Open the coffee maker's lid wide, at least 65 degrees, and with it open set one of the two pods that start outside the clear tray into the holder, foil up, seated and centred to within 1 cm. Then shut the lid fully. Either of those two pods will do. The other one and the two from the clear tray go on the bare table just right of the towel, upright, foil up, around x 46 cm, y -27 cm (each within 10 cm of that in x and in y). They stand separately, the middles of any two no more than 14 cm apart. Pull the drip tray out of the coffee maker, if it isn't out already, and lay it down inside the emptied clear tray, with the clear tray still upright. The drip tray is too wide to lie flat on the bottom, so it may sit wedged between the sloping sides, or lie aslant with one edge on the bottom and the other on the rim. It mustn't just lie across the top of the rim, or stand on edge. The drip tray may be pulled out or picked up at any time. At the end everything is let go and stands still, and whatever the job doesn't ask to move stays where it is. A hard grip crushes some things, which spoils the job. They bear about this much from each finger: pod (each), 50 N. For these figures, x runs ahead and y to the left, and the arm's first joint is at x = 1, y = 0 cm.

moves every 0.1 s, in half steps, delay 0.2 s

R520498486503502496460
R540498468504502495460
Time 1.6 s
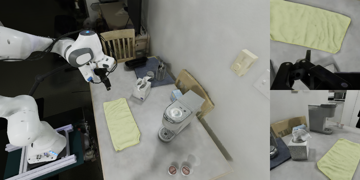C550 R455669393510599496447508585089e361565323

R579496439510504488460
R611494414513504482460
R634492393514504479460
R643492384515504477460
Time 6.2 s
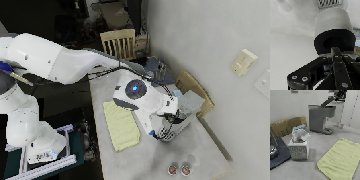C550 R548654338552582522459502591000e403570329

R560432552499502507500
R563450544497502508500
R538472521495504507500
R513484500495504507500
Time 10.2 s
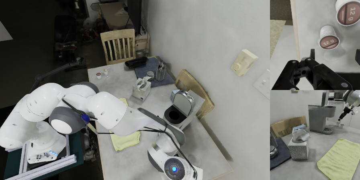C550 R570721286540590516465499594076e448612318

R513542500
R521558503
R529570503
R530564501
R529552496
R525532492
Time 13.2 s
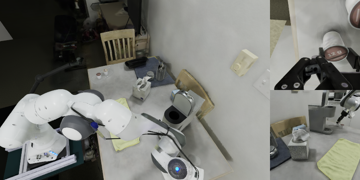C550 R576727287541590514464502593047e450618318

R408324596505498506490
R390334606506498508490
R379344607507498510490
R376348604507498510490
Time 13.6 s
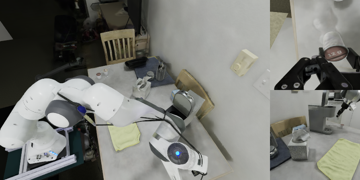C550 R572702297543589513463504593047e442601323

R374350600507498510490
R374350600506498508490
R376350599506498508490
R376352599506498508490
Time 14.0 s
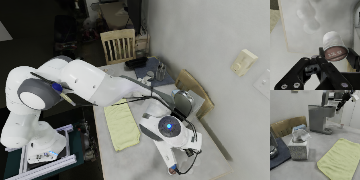C550 R562681311542590513461505592047e427585328

R383362596508500507490
R389370590508500507490
R422410585508500507490
R451444581506500508490
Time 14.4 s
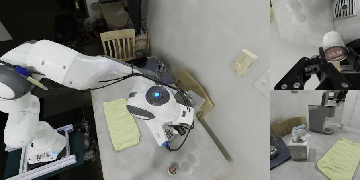C550 R551660326542590514459505591047e412574329

R495494574506502508490
R527530571505502509490
R541540558504502507490
R550538544504504507490
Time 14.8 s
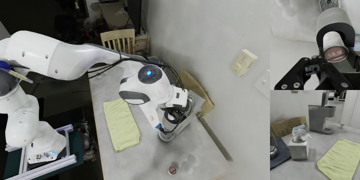C550 R548654338541590516458503591047e406571330

R539520527505504504490
R527504518505504502490
R514492511507504501490
R506486508507504501490
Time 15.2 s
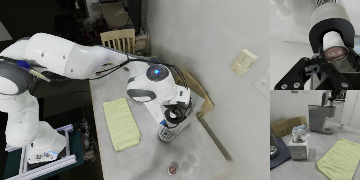C550 R553661343539591515458504591047e412574333

R502484508508504503490
R500486509508504503490
R498490505506502504490
R496496505505502504490
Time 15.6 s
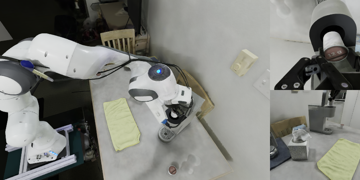C550 R555659343540590515459503591047e413575333

R494500501
R496502502
R496502502
hold
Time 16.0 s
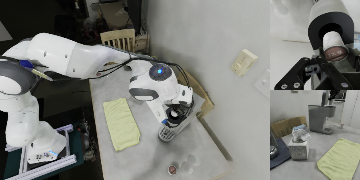C550 R554659344539590517460500591047e413575333

hold
hold
hold
hold
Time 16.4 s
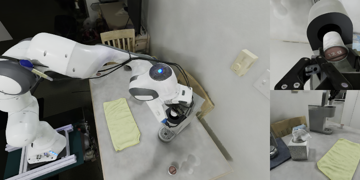C550 R554659344539591517460500591047e414575333

R507516501
R515530503
R515542503
R515548503
R514548502
R514546502499498494490
R512542501499496494490
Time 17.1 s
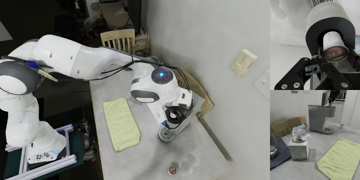C550 R554666344536592517461499592047e416577334

R509540500498496492490
R506526499498496492490
R504514498499496494490
R501504497501496493490
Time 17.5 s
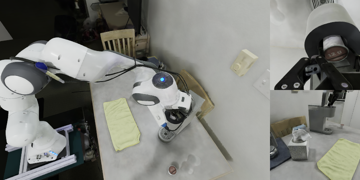C550 R556672345537592516461499592047e419579336

R500500496501496493490
R500498496501496493517
R500500496499496494517
R499500498500496496517
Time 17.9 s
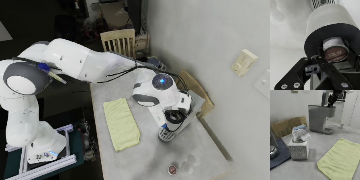C550 R556672345537591516461499592047e419579336

R496500500501498497512
R494498501
R493496499
R493496499
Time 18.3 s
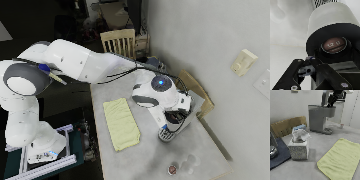C550 R557673344539591517460500591064e419579335

R496496500
hold
hold
hold
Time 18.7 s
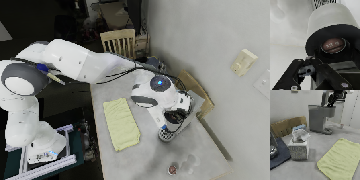C550 R556672344539590517459500591064e418578335

hold
R496478497501500497500
R492452493
R491404491503500492460
R488366490503500489460
R493338495503500489460
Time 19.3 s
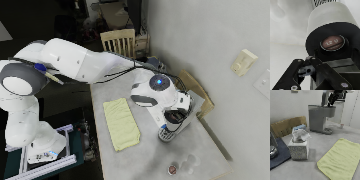C550 R556667344541589518460500591061e416577334

R496326500503500492460
R508330507504502494460
R522340511502502495470
R550382528499504498480
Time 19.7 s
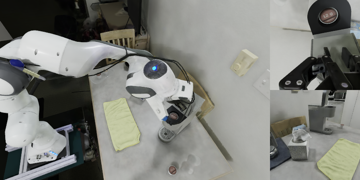C550 R556642346549584523458500591020e409572331

R575422545496504502491
R594474557496506505500
R612512566494506505500
R597562549492506506500
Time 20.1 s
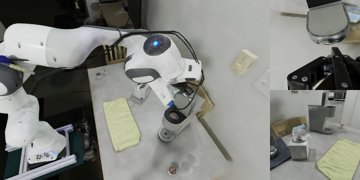C550 R561623352552582526457498590000e410573331

R579592532492506506500
R536594500494506505500
R504576473496506502500
R462550448
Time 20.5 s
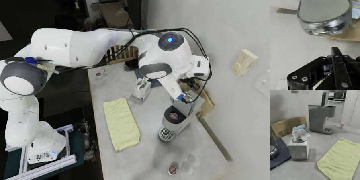C550 R571634359550583524458500591000e418578335

R426536430
R403542424
R388556425
R393580436
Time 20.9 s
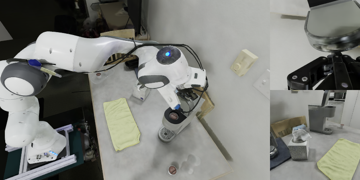C550 R567641350551583521460501592000e416577333

R405598445
R428596465
R448586477
R469566489
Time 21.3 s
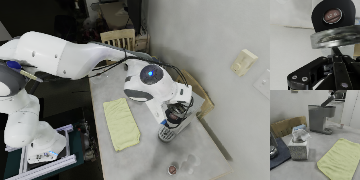C550 R554653340550583522460500592000e408572330

R483552493
R491542496
R498538496
R503528496
